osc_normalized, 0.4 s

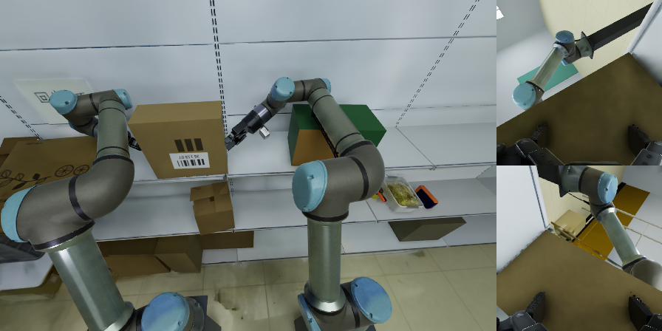R 506 120 617, -54 77 -35, -55 -1 83, 88. L 498 408 616, -34 -90 -25, 56 2 -83, 88. Camera -90 67 1123, 69 -4 -72, -7 -100 -1

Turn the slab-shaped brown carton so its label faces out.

[-0.001, 0.004, -0.022, 0.000, 0.000, 0.000, -1.00, 0.001, 0.000, -0.020, 0.000, 0.000, 0.000, -0.99]
